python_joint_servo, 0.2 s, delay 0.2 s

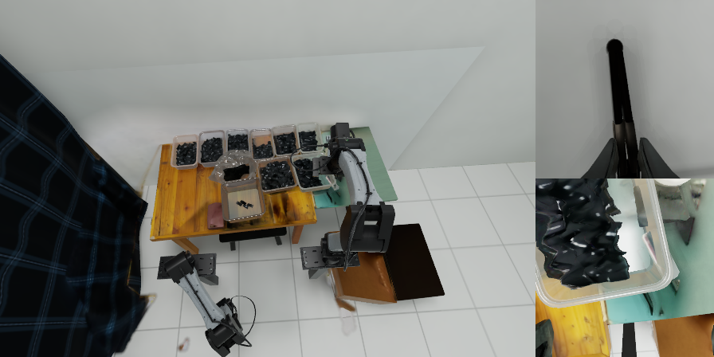R joints -4 78 66 -63 0 1, 277 -287 630, 25 -2 -97, -9 -100 0, 97. L joints -148 208 84 51 20 27, -224 193 16, -41 15 -90, 0 99 16, 14. Camera -178 -47 1428, 49 -1 -87, -6 -100 -2
right.servo_j([-0.075, 1.359, 1.151, -1.107, 0.004, 0.010])
right.gripper.move(0.097)
left.servo_j([-2.579, 3.635, 1.462, 0.888, 0.349, 0.475])
left.gripper.move(0.014)

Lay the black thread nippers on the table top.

right.gripper.move(0.098)
left.servo_j([-2.576, 3.533, 1.342, 0.903, 0.350, 0.478])
left.gripper.move(0.005)
